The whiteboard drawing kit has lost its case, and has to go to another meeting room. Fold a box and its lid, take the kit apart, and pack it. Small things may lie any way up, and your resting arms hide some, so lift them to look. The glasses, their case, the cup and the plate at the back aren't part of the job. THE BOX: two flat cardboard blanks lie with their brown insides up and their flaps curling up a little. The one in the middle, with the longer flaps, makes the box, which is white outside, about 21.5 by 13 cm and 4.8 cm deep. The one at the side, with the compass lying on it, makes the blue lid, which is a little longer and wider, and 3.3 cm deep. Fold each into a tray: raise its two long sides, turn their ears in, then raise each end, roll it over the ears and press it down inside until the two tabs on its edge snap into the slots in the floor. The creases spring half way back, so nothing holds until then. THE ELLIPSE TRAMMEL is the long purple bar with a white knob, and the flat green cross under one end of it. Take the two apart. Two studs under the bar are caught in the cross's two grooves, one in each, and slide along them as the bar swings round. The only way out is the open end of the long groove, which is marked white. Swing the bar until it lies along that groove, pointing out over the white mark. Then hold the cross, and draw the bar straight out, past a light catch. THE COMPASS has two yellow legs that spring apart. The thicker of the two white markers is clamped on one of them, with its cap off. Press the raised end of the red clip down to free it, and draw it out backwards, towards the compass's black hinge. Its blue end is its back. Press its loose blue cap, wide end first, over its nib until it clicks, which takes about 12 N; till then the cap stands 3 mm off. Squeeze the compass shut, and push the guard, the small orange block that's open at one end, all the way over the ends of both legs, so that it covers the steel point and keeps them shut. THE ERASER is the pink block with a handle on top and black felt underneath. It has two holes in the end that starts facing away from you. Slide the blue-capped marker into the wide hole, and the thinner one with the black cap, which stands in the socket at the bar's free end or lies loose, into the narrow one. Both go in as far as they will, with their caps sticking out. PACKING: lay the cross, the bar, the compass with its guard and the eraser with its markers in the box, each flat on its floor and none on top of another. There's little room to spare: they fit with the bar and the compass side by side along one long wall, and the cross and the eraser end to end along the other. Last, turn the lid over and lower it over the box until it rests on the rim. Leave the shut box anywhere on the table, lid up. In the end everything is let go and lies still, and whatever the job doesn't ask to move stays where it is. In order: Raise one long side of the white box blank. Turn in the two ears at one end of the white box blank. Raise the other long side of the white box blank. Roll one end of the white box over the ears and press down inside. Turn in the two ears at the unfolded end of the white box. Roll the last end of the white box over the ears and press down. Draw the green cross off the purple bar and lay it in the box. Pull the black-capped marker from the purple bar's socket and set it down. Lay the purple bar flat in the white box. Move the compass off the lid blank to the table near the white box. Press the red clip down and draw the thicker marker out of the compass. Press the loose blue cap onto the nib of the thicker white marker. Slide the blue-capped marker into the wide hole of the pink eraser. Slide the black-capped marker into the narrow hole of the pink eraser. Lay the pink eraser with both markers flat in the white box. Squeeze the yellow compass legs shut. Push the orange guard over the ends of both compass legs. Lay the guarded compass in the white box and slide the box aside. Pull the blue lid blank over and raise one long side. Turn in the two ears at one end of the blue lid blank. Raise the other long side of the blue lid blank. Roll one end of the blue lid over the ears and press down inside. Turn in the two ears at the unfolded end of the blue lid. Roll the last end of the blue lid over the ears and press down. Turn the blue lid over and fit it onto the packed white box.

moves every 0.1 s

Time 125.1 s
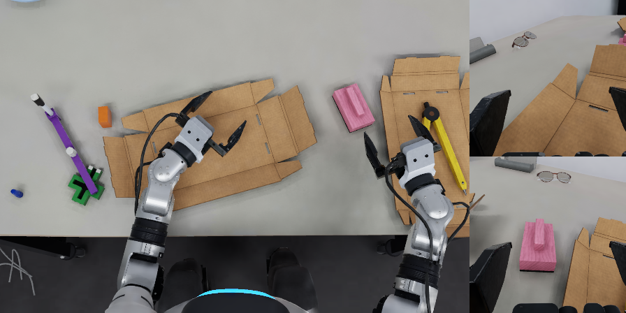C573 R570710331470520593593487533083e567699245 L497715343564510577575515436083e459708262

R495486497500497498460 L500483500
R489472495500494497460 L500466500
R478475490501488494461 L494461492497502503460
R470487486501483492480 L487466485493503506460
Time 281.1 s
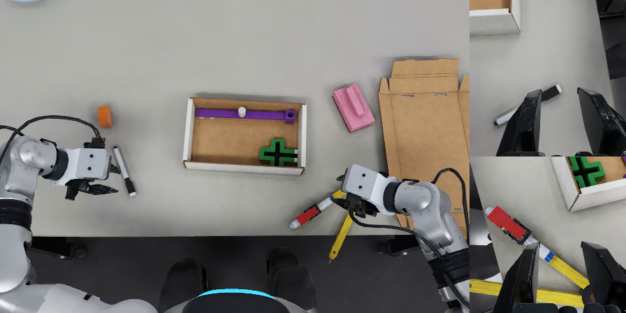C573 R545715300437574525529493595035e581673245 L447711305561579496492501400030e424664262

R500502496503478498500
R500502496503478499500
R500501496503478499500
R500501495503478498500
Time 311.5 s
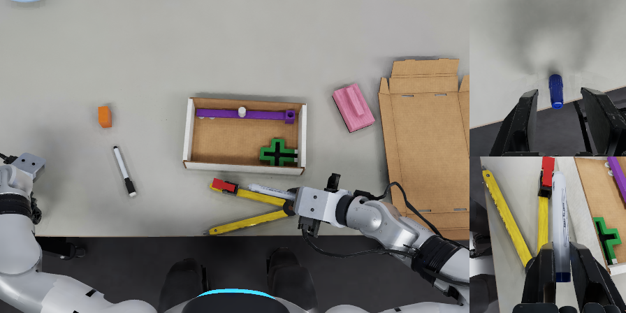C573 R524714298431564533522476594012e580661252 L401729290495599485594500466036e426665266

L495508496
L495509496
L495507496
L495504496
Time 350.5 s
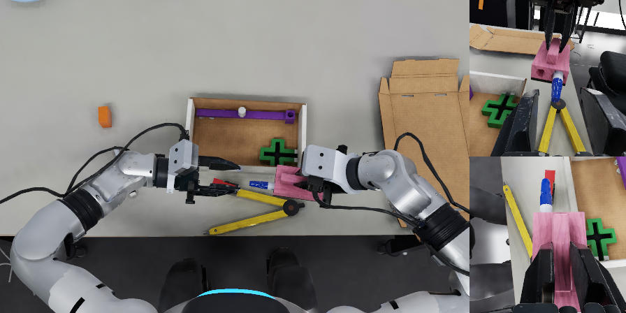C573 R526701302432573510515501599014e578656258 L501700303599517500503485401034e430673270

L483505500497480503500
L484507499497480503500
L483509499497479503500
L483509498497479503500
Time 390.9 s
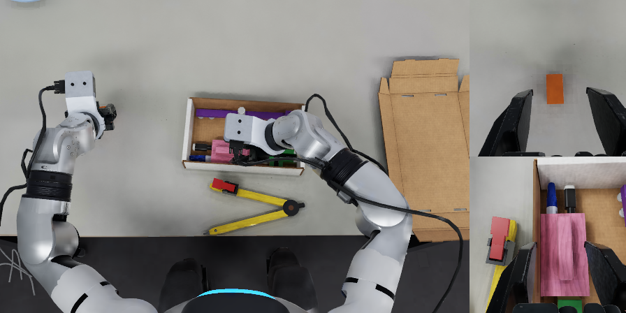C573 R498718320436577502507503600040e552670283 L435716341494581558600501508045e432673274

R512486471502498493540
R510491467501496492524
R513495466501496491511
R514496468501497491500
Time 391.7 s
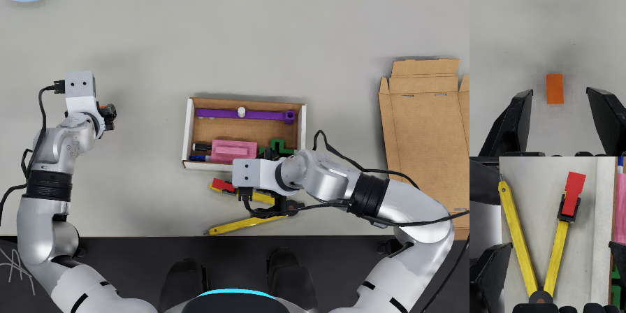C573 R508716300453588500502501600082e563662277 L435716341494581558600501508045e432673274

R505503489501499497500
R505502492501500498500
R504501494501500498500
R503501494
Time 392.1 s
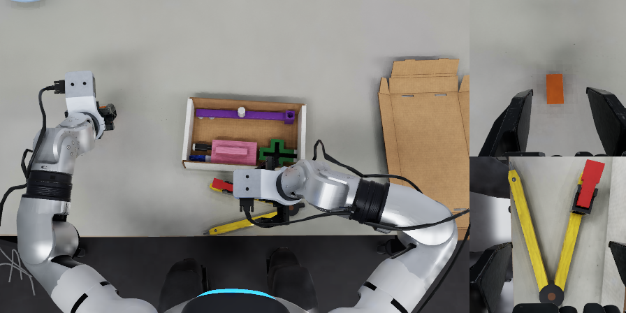C573 R509717296456590500501501600082e564662277 L435716341494581558600501508045e432673274

R504501494500500498500
R503501494
R503501497e502504498
hold
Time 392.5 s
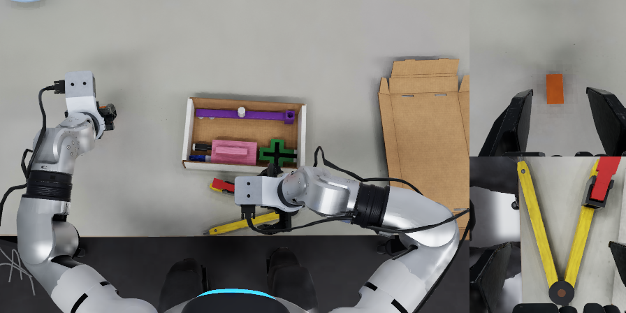C573 R510719294458591498501502600082e565663276 L435716341494581558600501508045e432673274

R499497503
R499496504
R499497503
R498497503
R499497503
R499497503
R499497503
R499497503
R499497504
R499497503
R499497503
R499497504
R499497503
R499497504
R499497504
R499497504
R499497504
R498497504
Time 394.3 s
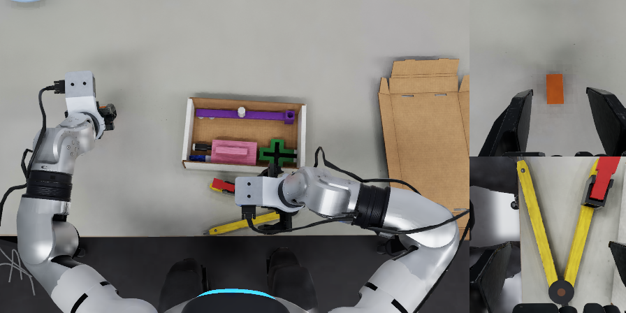C573 R511719294458591499500502600082e565663276 L435716341494581558600501508045e432673274

R499497503
R499498502
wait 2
R498506501 L499505501507500501495
R497513501 L499510501515500502495
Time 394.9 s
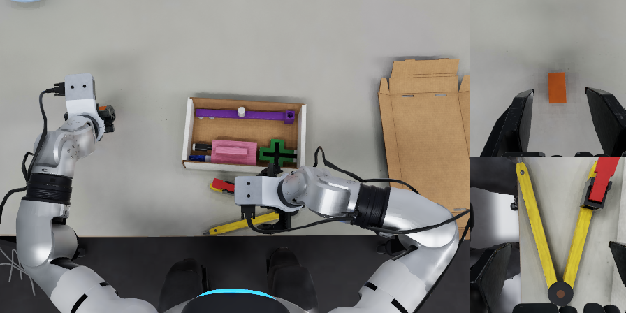C573 R510719294457590499500501600082e565664276 L434719340493579561600502509042e431675272

R497518502501500499500 L500509503521500502500
R498519502 L503503507525501502500
R499518502 L502504510521501502500
R499515502 L501506511515500501500
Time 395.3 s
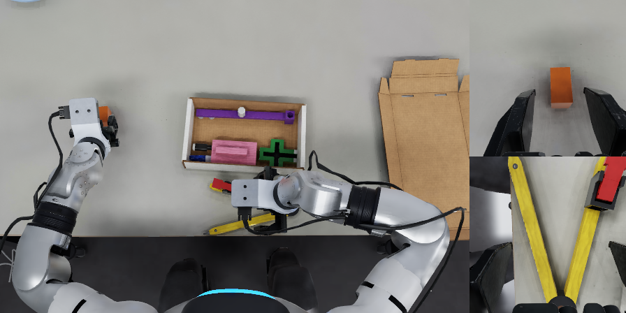C573 R509725294458591499501501600082e564667277 L433724340492566575600501510040e428682264

R499512502 L499507510509500501500
R499508501 L498509504504500501500
R499508500 L497510501
R499508500 L498511501
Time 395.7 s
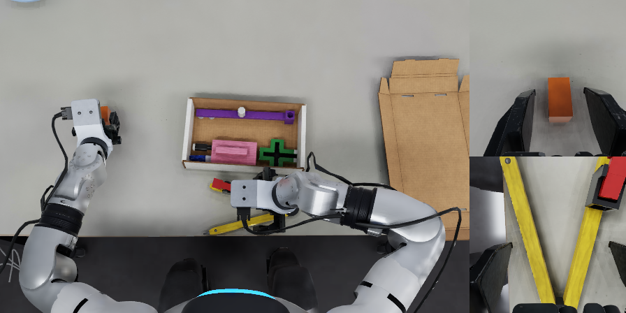C573 R509728295458591500501501600082e563670277 L434726343492559581600500510040e429685264

R499509500 L499512501
R500507500 L499510500
R500506500 L499509500
R500505499 L499509501
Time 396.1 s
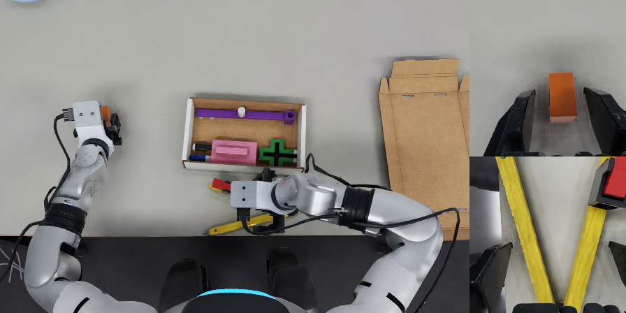C573 R509731295458591500501501600082e563671277 L433729344492559580600501510040e430687264

R499505499 L500511501
R499504499 L499508500
R499502500500499500460 L500504500500500501460
R500501499500499500460 L500502499500500501460
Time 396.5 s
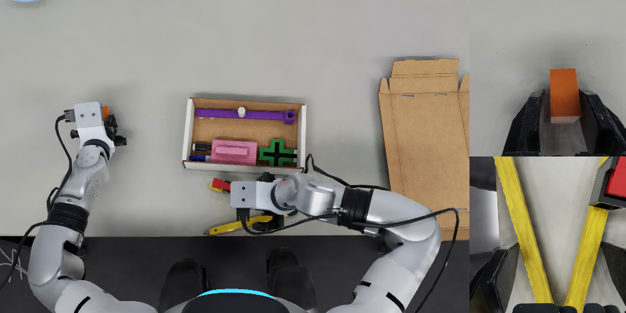C573 R509731295458591500501500600059e562671277 L433731344492559580600501510022e431688265

R500501499500500500460 L501502499500500501476
R500501499500500500460 L501502499500501500483
R500501499500500500463 L501502499500501500482
R500501498500500500475 L501502499499500500482
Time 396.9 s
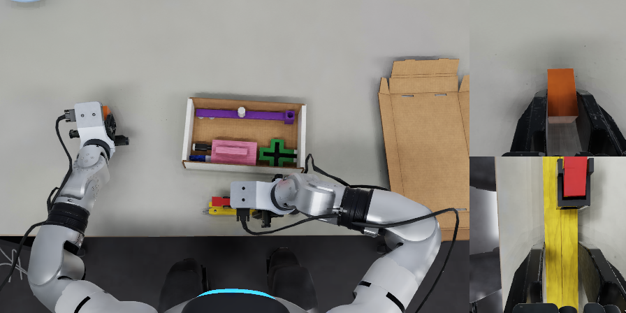C573 R509731295458591500501500600026e562671277 L433731344492559581600501510019e431688265

R500501498500500500475 L500502499
R500501498500500500475 L500503499
L501503499
L501503499
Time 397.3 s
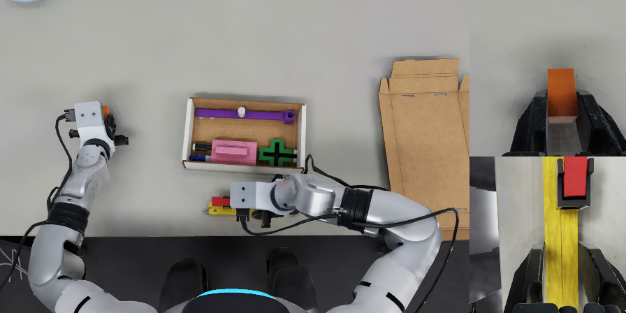C573 R508731295458591501501500600026e562671277 L433731344492559580600501510019e431687265

L501503499
L501503499
L501502499
L502502499
L502502499
L502502499
L502502499
L502502499
L501502499
L501502499
L500502499
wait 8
R500494499 L500486499
R501488499 L500471499
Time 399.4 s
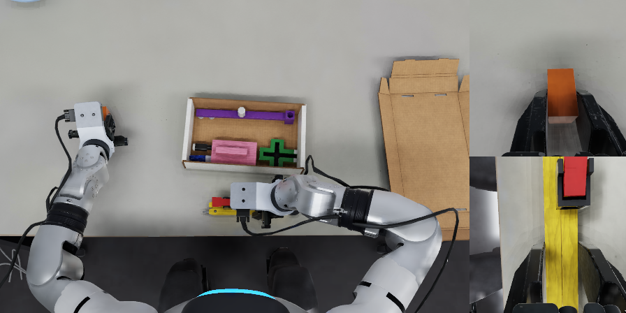C573 R509731295458591501501500600026e563671277 L433731344491559580600502510019e431687265

R500486500 L502469500
R498477502 L505463501504503501490
R498469502 L507460499506505504490
R499460502 L510463496509509508490
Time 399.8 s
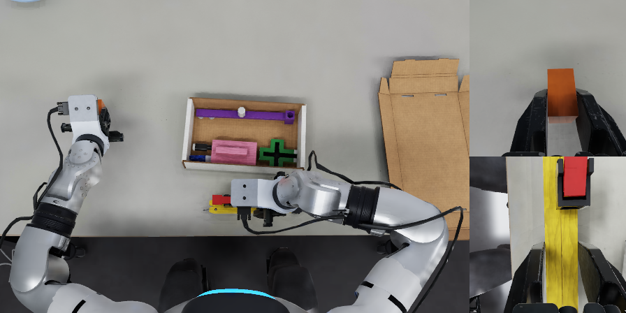C573 R509723295459591500501500600026e563666277 L434718343492557582600506506019e427682262

R499457501 L515474493511511511490
R500458506 L514480494512511511490
R501459512 L513479497513511511490
R501462516 L510482497511510510490
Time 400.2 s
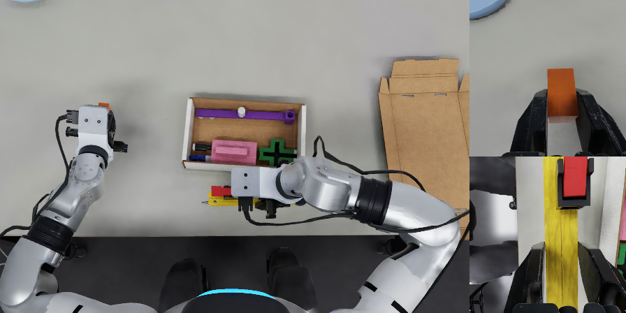C573 R509711296459591500500500600026e564659277 L438714340497549587599515495019e424680258

R502462520 L510485496510509509490
R503461522 L509485496510509509490
R503459525 L510485496511509509490
R504460524 L509485495511509510490
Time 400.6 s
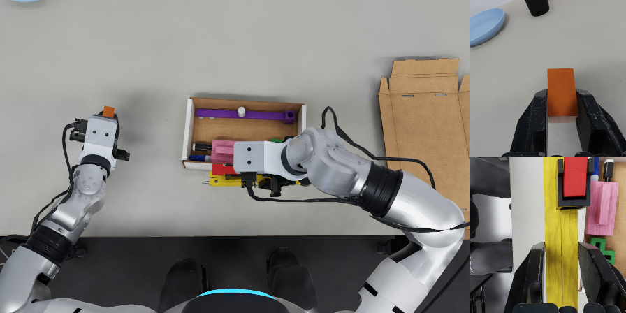C573 R510696303458591499500501600026e562651277 L441711337502538592595528486019e423679254

R505461524502501500490 L510485495511510510490
R504461524 L510485495510510510490
R503474517 L507488497507507507490
R502487510 L509488496509508508490
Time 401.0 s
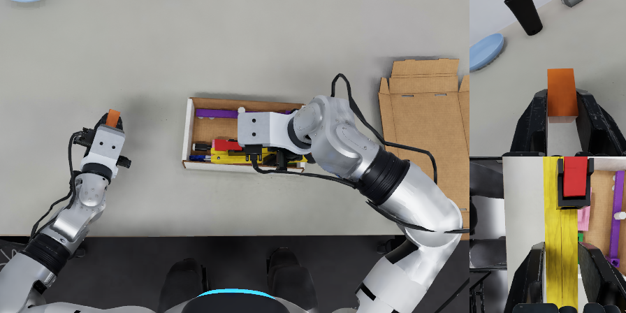C573 R512686309458591499500501600026e559646277 L443708335509530595590538480019e422677252

R501495505 L511487493511510511490
R500495504 L514485490513513514490
R500495504 L515483490514514514490
R500495504 L516483490514514514490
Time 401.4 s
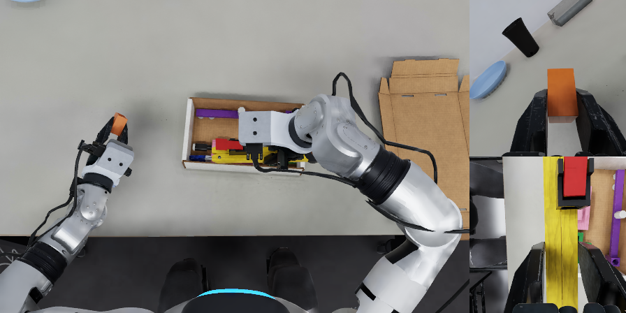C573 R512686309458591499501501600026e559646277 L447705332519519596580554474019e421676249

R500495504 L516484490514514514490
R500495504 L516484489513514515490
R500495504 L515485489513514515490
R500495504 L514486488513514514490
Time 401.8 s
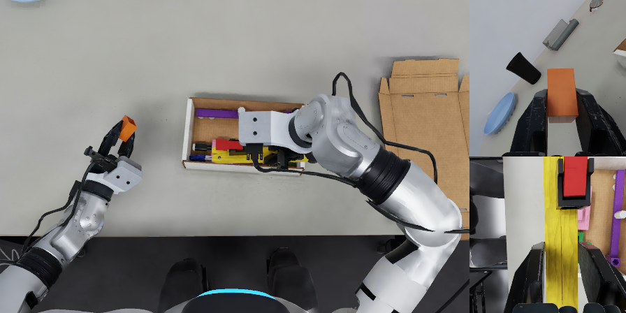C573 R512686309458591499500501600026e559646277 L452700328533508594565570471019e420674248

R500495504 L515487488513514514490
R500495504 L514487488513513514490
R500496503 L514488488513513514490
R500498502 L514489488512513514490
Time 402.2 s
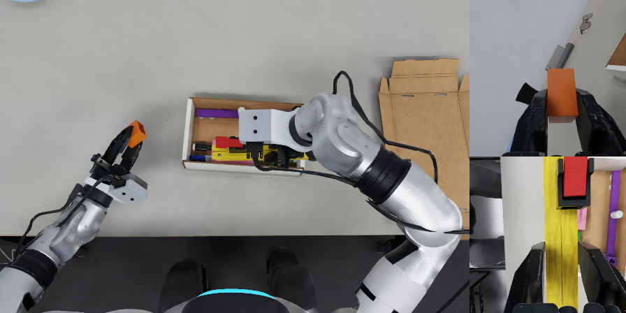C573 R512685310458591500501500600026e559645277 L457695324547500588548584474019e420672247

L513489488512513515490
L513489487512513515490
L514488488513514514490
L514486488513514514490
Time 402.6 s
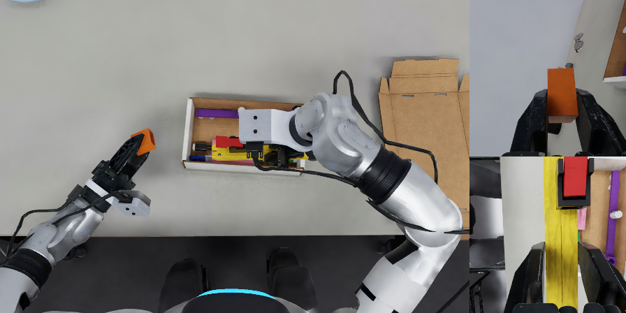C573 R512685310458591501501500600026e559645277 L463692320561497579529594480019e420670247

L513487488513513514490
L513487488513513514490
L513487488513513514490
L513488489513513514490
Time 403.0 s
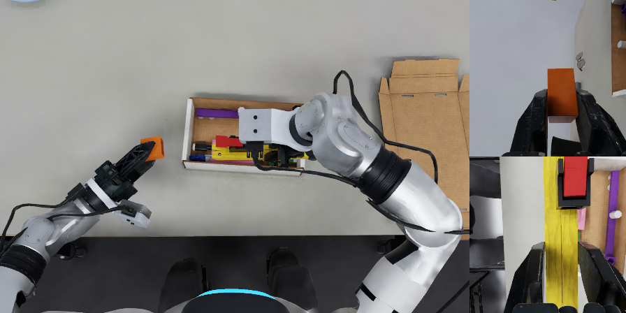C573 R512685310458591501501499600026e559645277 L468688315574497567511599492019e420667247

L511489490511512513490
L508491493508508509490
R495500500 L507494497505504505490
R492500499 L507496500503501501490
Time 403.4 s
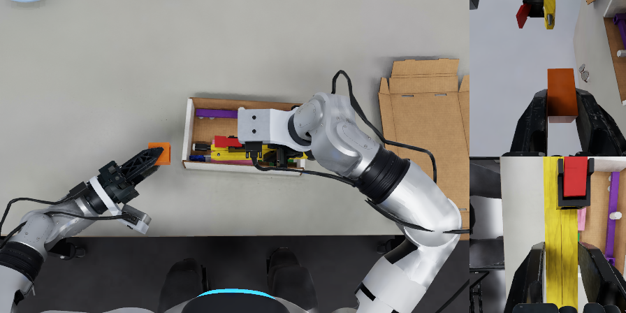C573 R511685310459591501500499600026e558645277 L471686313581499559501600500019e420666248

R491500499 L508496501
R491499499 L508497501
R490499499 L508497502
R490499499 L508497502
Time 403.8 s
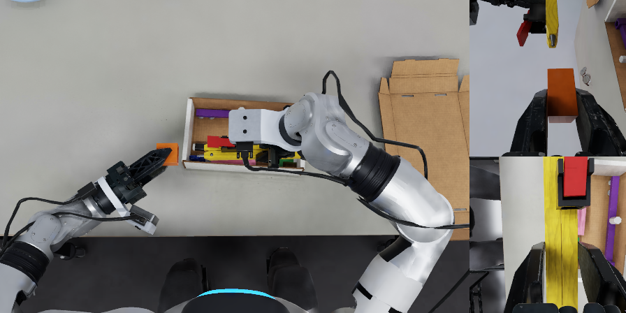C573 R508685310459591501500499600026e556645278 L474686312581499559501600501019e420667248

R493499498 L505497502
R496499498 L502497502
R498499499 L500497502
R498499499 L500497502
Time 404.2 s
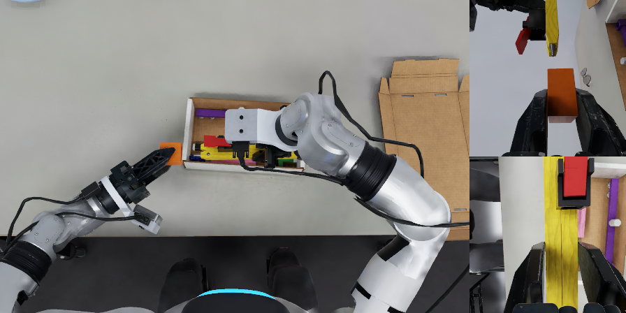C573 R508685310459591501501499600026e555645279 L476686313581499559500600501019e420667248

R498499498 L500497501
R498499498 L499497501
R498499498 L499497501
R498499498 L499497501
R498499498 L498497502
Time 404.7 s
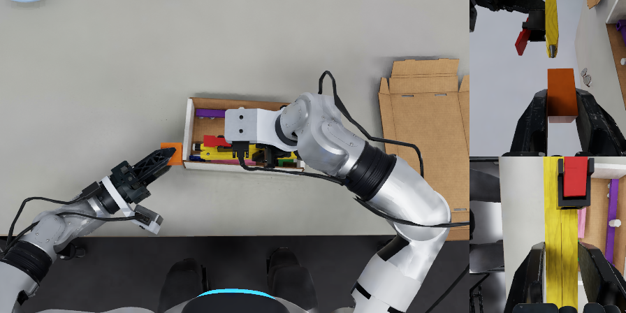C573 R507685310459591501501499600025e555645279 L476686313581499559501600501019e420667248

R498499499 L499497502
L498498502
L498498502
L498498502
L498498501
L499498501
L499498501
L499498501
L499498501
L498498501
L499498501
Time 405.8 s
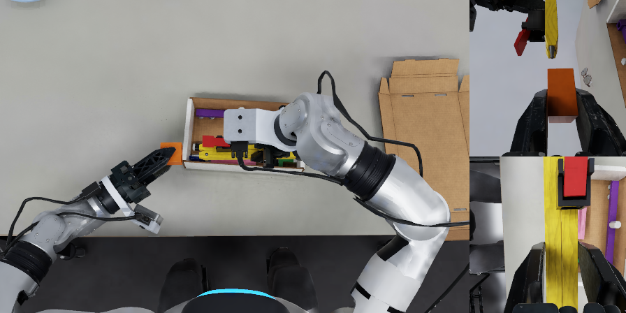C573 R507685310459591501501499600025e555645279 L476686313581499559501600501019e420667248

L499498501
L499498501
hold
L499498501
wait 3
L503498501
L505497500
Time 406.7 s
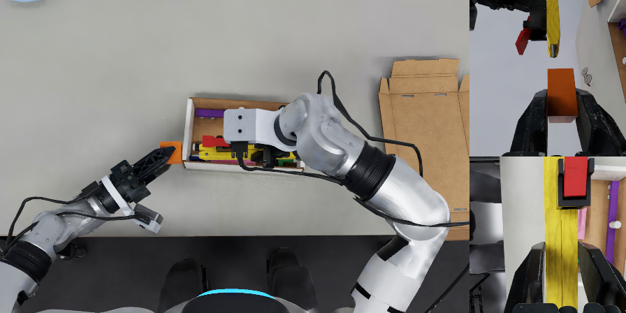C573 R507685310459591501501499600025e555645279 L476685313581498559501600501019e420667248

L507496500
L508497500
L509498500
L510499500
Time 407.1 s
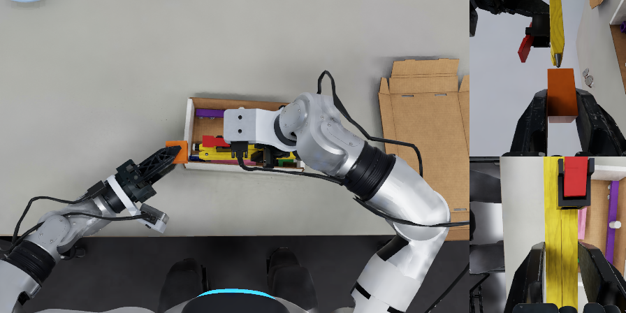C573 R507685310459591501501499600025e555645279 L478684313580499559501600501019e420668249

L507499500
L504500500
hold
hold
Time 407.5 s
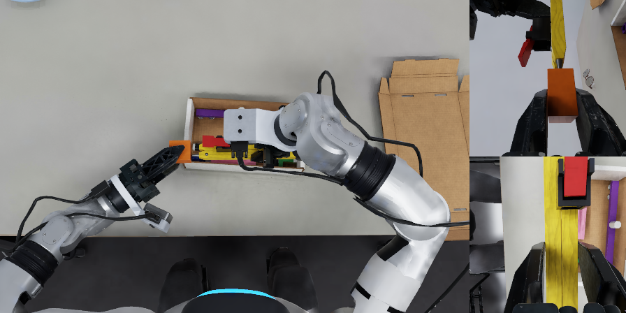C573 R507685310459591501501499600025e555645279 L480684313580498560501600501019e420668249

hold
hold
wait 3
L504501500
L508500500
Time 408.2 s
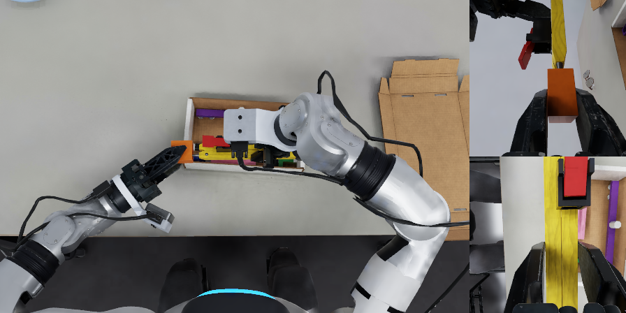C573 R507685310459591501501499600025e555645279 L481684313580498559502600501019e420669249

L511500500
L512501500
L511501501
L511501501
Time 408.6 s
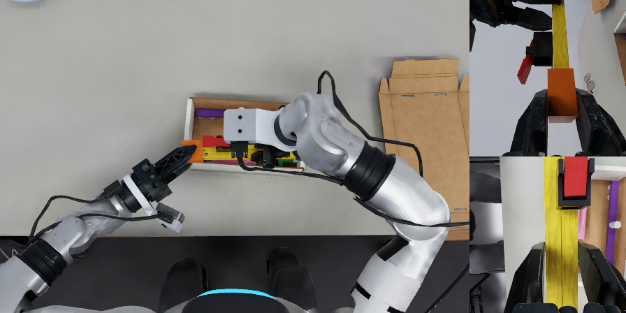C573 R507685310459591501501499600025e555645279 L485684313580498559502600501019e421672251

L510502500
L510501499
L510501499
L511500498
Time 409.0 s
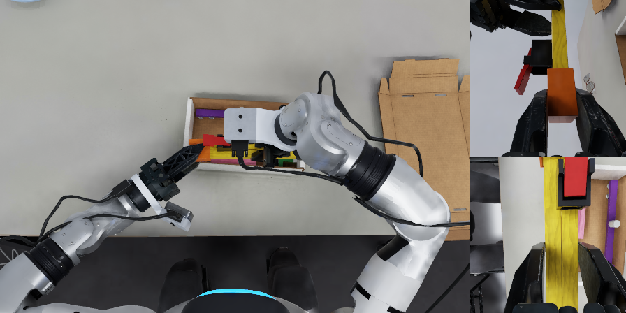C573 R507685310459591502502499600025e555645279 L488684314579498561502600501019e421674252

L510500499
R499500498 L511500498
R498500497 L511500496
R496500496499497500490 L509500495
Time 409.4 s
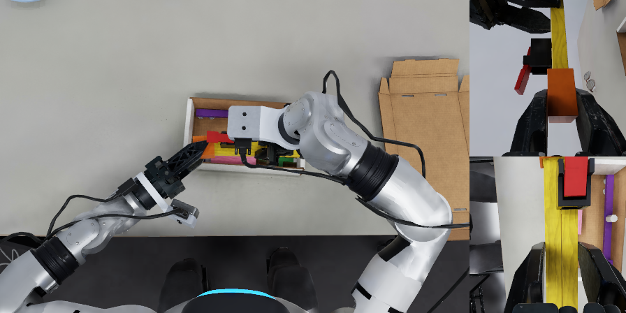C573 R509685311459591503504499600025e555645278 L489684315578498563502600501019e422676253

R495500496499497500490 L507500494501503500490
R495500496499497501490 L504500494501504500490
R495499496500496501490 L500499494501504500490
R495499497500496501490 L499499494500503499490
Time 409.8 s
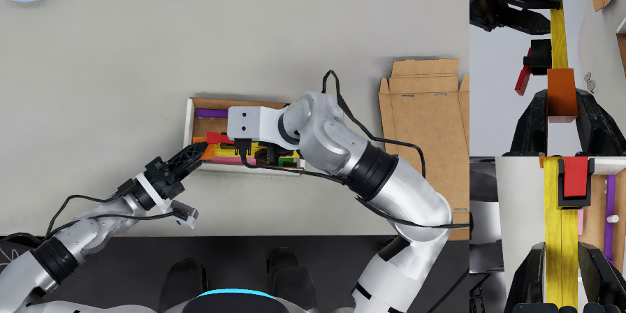C573 R508685311459591502503499600025e555645278 L489684314579498561501600502019e422675253

R495500497 L500499495
R496499498 L501499496
R497499498 L502499497
R497500498 L502499497
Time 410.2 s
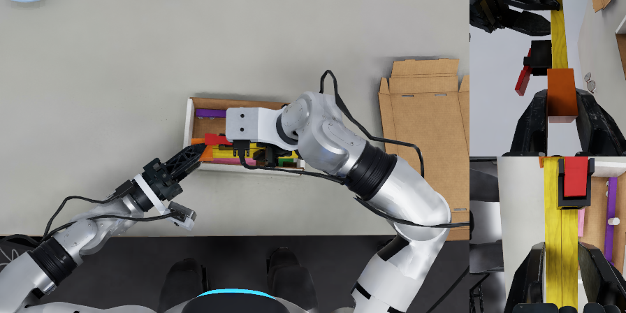C573 R508685311459591502502499600025e555645279 L488684314579498561501600502019e421675252

R497500498 L502500497
R497500498 L502500497
R497500498 L502499497
R497500498 L502500497
R497500498 L503500497
R498499498 L503500497500502500514
R498499498 L503500497500502500513
R498500498 L502500498500502500510
R503501502
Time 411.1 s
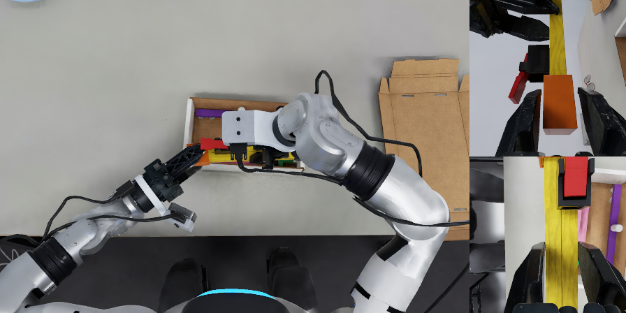C573 R506685309458591499498500600025e555645279 L489685313580498560502600501030e421675252

R503501502
R503501502500503499490
R503501502 L501500495
R503501502 L501500490
